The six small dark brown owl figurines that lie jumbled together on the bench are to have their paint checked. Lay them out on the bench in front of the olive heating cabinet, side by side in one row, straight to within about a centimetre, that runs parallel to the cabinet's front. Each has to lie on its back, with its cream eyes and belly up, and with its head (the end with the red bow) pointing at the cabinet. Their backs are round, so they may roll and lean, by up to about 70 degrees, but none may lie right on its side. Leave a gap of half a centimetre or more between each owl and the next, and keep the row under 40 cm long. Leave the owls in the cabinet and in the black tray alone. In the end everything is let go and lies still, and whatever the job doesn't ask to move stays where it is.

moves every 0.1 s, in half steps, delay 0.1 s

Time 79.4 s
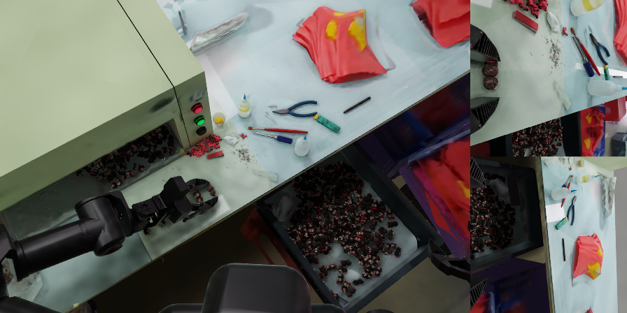C568 R611739301469558576592499539094e601744193 L478785336567560543551504414044e378705265

L505490507486502532500
L505490507486502532500
L505490509485500530500
L502494511485500530500
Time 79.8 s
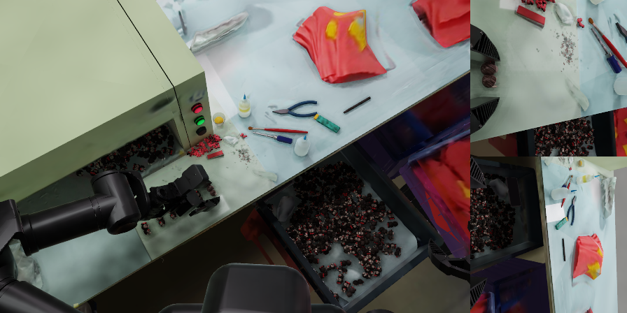C568 R611739301469558576592499539094e601744193 L479786336551579533550504413044e384699276

L502496511484500532500
L502496511484498532500
L502494513485498530500
L498496512483498529500
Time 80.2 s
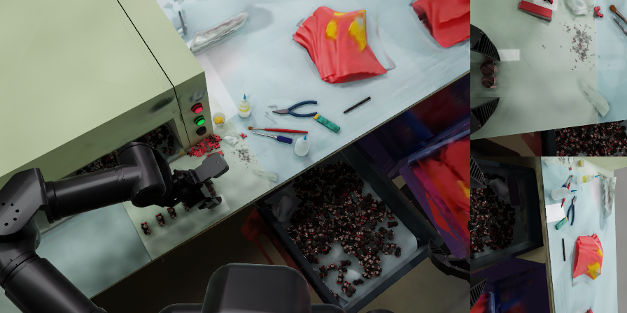C568 R611739301469558576592499539094e601744193 L479786336532592522549503413044e396693290

L498498510483498529500
L498498510483498529500
L498498510480498531500
L498498512480496531500
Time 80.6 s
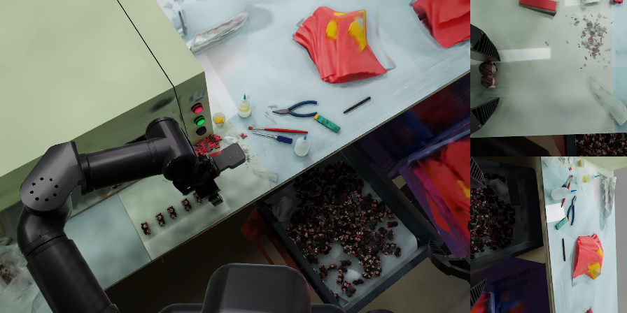C568 R611739301469558576592499539094e601744193 L479786336511599508550501413044e412687300

L498498510491498519500
L497498508
L495498503
hold
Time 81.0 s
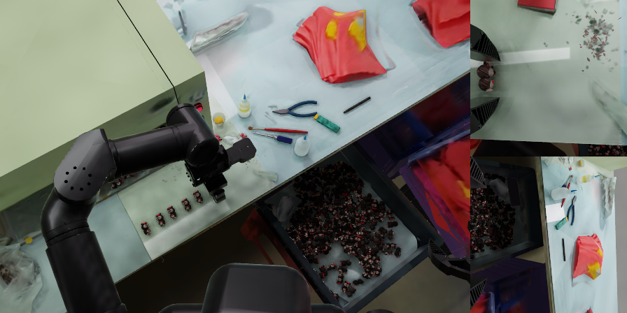C568 R611739301469558576592499539094e601744193 L479786337500600502550501413044e425685305

hold
L498500502492498513500
L498500500482496523500
L504500503489498516500
L499500508499498506500
